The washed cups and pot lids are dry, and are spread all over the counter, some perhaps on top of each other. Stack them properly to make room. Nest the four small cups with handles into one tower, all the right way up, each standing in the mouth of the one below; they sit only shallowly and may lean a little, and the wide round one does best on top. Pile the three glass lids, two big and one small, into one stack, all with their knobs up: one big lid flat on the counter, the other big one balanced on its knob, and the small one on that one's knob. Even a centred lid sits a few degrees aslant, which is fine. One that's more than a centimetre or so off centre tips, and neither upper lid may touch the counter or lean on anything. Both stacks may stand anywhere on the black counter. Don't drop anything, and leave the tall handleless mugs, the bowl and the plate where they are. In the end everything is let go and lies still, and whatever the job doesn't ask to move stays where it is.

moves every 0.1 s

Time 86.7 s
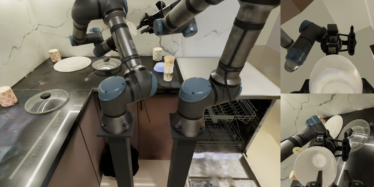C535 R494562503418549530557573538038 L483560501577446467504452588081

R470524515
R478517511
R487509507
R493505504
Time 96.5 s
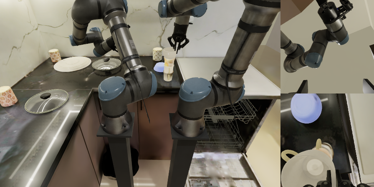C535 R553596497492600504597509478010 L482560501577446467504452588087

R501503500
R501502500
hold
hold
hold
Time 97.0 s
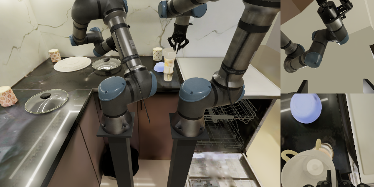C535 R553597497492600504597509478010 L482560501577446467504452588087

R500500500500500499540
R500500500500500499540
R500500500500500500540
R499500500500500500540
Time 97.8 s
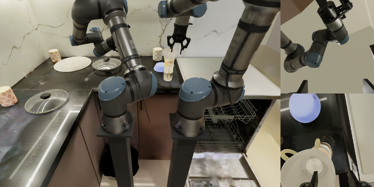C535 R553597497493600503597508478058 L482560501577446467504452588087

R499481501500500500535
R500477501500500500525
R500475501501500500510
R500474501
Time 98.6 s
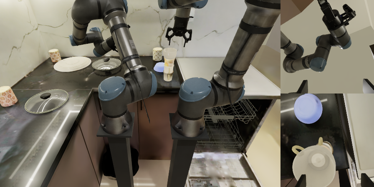C535 R553587497493600503597508478087 L482560501577446467504452588087

R500474501
R500474501
R500474501
R501476501
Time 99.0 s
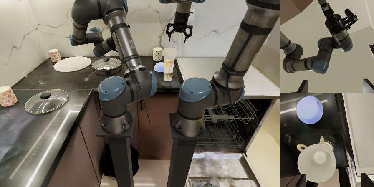C535 R553582497493600503597508478087 L482560501577446467504452588087

R501481501
R501487500
R501492500
R501495500
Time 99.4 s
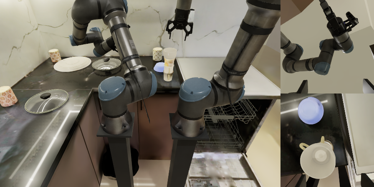C535 R553578497493600503597508478087 L482560501577446467504452588087

R501497501
R500498501
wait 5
L500502499
L500505496503500501500
L501511492506501503500
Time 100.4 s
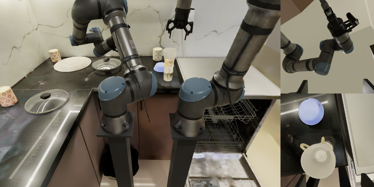C535 R553577497493600504597508478087 L483560501577446467504451587087

L501518488511503505500
L501526483516505507500
L500534480520506509500
L499543479524508512500
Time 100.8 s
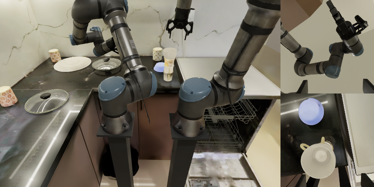C535 R553577497493600504597508478087 L483566498579454459509442581087

L497552479528509514500
L493560482532510517500
L489568486535511519500
L483574493537512521500
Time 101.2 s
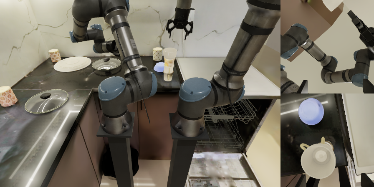C535 R553577497493600504597508478087 L482580493579477444524426563087

L477578502539513523500
L470580512540514525500
L463580523541514527500
L456577534542514529500
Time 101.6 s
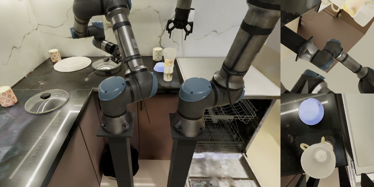C535 R553577497493600504597508478087 L475599494573513433545417534087

L450572546543513531500
L444565557543512532500
L440555566542511532500
L437544575542510533500
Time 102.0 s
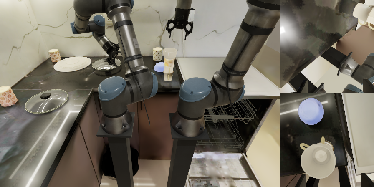C535 R553577497493600504597508478087 L463616506558553438568426500087

L435531581540508533500
L435519584539507532500
L435506586538506531500
L438495584536505530500
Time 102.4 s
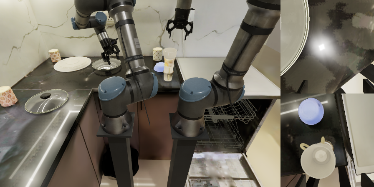C535 R553577497493600504597508478087 L447623525536583457583451475087

L441486581534503528500
L446478576531502526500
L452473569528501523500
L458471560525501520500
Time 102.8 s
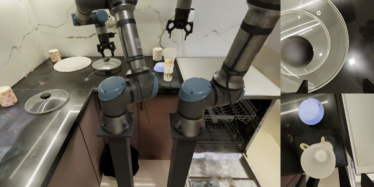C535 R553577497493600504597508478087 L434620543515597480590478463087

L465471551521500517500
L473474540517500514500
L481479529512500510500
L488485519508500506500
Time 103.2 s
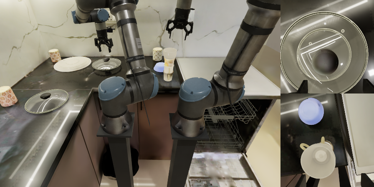C535 R553577497493600504597508478087 L427614553503600495592495461087

L493490511505500504500
L496493506503500502500
L498495504
L499496502
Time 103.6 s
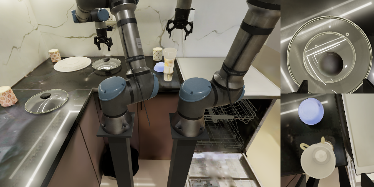C535 R553577497493600504597508478087 L426613555501600497592498461087

L499497501
L499497501
hold
hold
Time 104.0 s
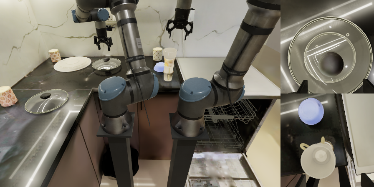C535 R553577497493600504597508478087 L426612555501600498592499461087

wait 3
L500507501
L500513501
L501519502
L501524502
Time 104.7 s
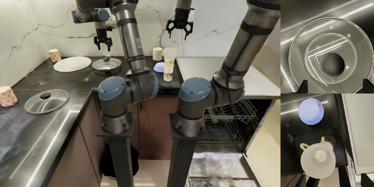C535 R553577497493600504597508478087 L425613556500600499592499461087

L501527502499500501500
L502527502
L501522501
L501521501
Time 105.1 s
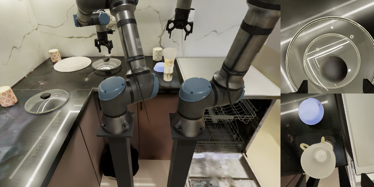C535 R553577497493600504597508478087 L425619556499600498592500461087

L501520501
L501519500
L502519500
L502518500
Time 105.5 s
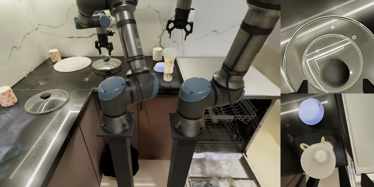C535 R553577497493600504597508478087 L425622557499600498592500461087

L502517500
L501516500
L501513500
L501512500
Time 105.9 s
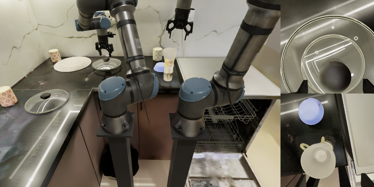C535 R553577497493600504597508478087 L425625557499600498592500461087

L501511499
L501511499
L501511499
L501511499
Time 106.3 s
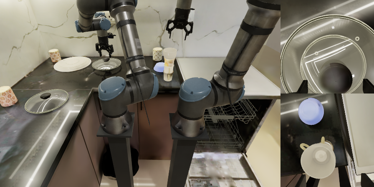C535 R553577497493600504597508478087 L425627557499600498592500461087

L501511499
L501510498
L501509498
L501508498
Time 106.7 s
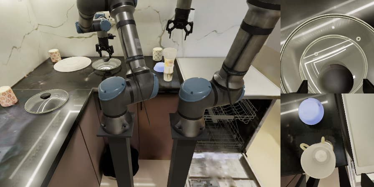C535 R553577497493600504597508478087 L425629557499600498592500461087

L501508498
L501508499
L501508499
L501508499
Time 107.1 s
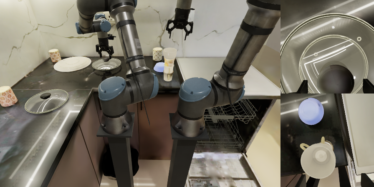C535 R553577497493600504597508478087 L425630557499600498592500461087

L501508499
L501508498
L501508498
L501508498
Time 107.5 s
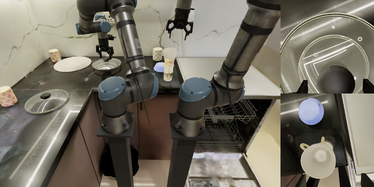C535 R553577497493600504597508478087 L425631557499600498592500461087

L501508498
L501507498
L501506499
L501505499
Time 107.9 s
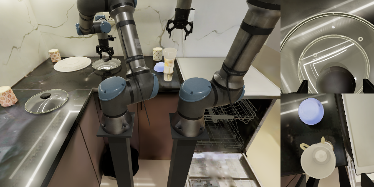C535 R553577497493600504597508478087 L425631557499600498592500461087

L501504499
L501503499
L501503499
hold
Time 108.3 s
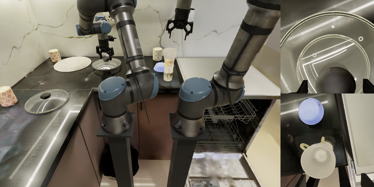C535 R553577497493600504597508478087 L426632557499600498592500461087

hold
hold
hold
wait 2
L500499500500500501460
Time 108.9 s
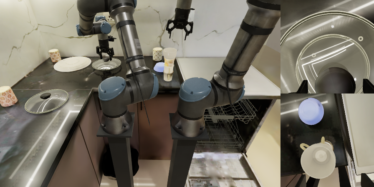C535 R553577497493600504597508478087 L426633557499600498592500461087

L500499500500500501460
L500499500500500501460
hold
L500498500500500500460
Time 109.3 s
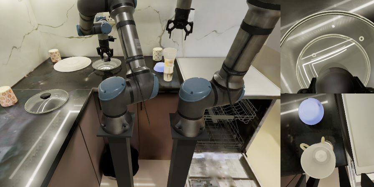C535 R553577497493600504597508478087 L426633557499600498592500461062

L500498500500500500460
L500498500500500500460
L500498500500500500460
L500494500
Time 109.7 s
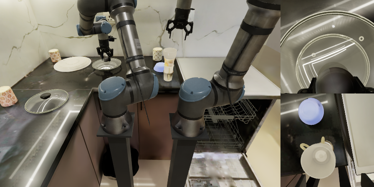C535 R553577497493600504597508478087 L426633557499600497592500461062

L500491501
L499488501
L499485501
L499484501
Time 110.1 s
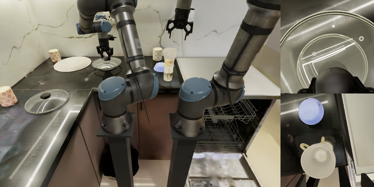C535 R553577497493600504597508478087 L426631557499600497592500461062

L499483501
L499483501
L499483501
L499483501
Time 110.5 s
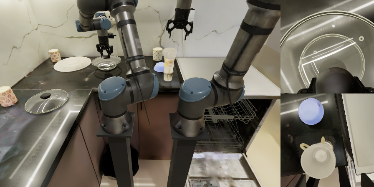C535 R553577497493600504597508478087 L426627557499600497592500461062

L500483501
L500487501
L500491500
L500495500
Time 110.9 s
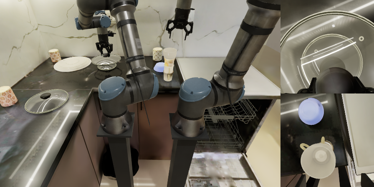C535 R553577497493600504597508478087 L426623557499600497592500461062

L499497501
hold
hold
hold
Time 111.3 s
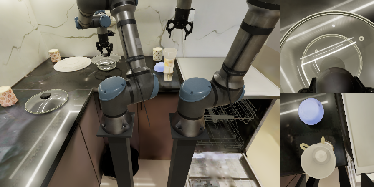C535 R553577497493600504597508478087 L426622557499600497592500461062

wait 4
L493501495500498500490
L473500482500494500490
L443498462500488500490
L411495435501480500490
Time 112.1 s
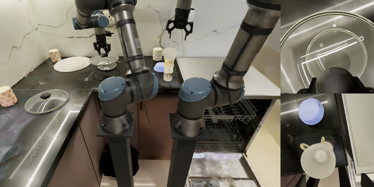C535 R553577497493600504597508478087 L420622553499600497594500465062

L383492406501472500490
L402493418501476500490
L393493395501471500490
L423495420501478500490
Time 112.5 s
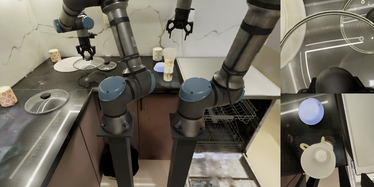C535 R553577497493600504597508478087 L394620532499600498599501486062

L413496393501472500490
L436497416500479500490
L427498386500472500490
L446498411500478500490
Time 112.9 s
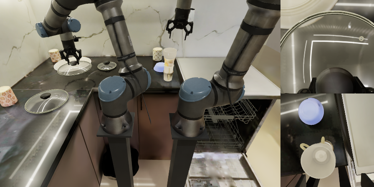C535 R553577497493600504597508478087 L376620509500600498600500506062

L441499383500472500490
L458500409500478500490
L457501384501473500490
L462503369501469500490
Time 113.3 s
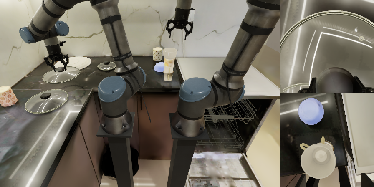C535 R553577497493600504597508478087 L364620484500600498596500527062

L472502392501475500490
L478504385501473500490
L487505391500474501490
L493505400500475501490
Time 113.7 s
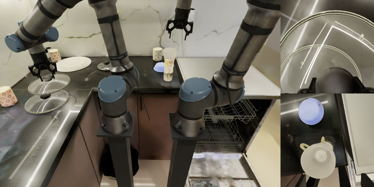C535 R553577497493600504597508478087 L357620456500600499588500548062

L498505419500480501490
L500503445500486500490
L501502468500492500490
L501501483500496500490
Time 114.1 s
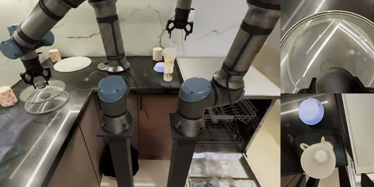C535 R553577497493600504597508478087 L357621440500600499581501559062

L501501492
L501500497
hold
hold
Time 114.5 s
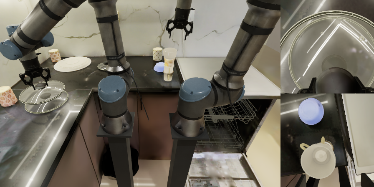C535 R553577497493600504597508478087 L357621439500600499580501560062

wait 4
L500503501
L500506502
L500509503
L500512504500500499490
L500514503
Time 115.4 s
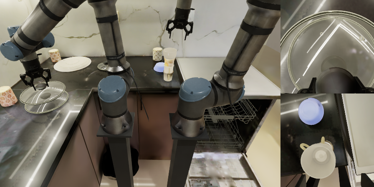C535 R553577497493600504597508478087 L357623440500600499580501560062

L500514502
L500513502
L500512501
L500511501
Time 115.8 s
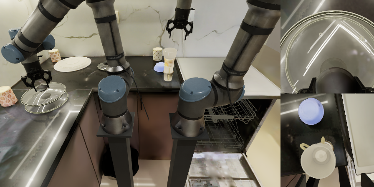C535 R553577497493600504597508478087 L357626440500600499580501560062

L500511501
L500510501
L500509500
L500508500
